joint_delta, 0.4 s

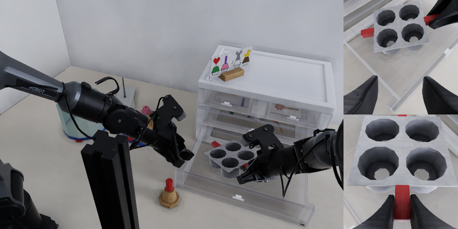R joints 4 100 -43 70 24 -103, 338 -143 77, 38 45 -81, 78 -62 1, 15. L joints -48 88 -42 -11 4 12, 276 23 152, 50 -50 -71, -70 -71 1, 45. Camera -199 -140 657, 72 30 -62, 38 -93 0

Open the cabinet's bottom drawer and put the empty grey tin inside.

R496505497509511493485 L500500500500500500501
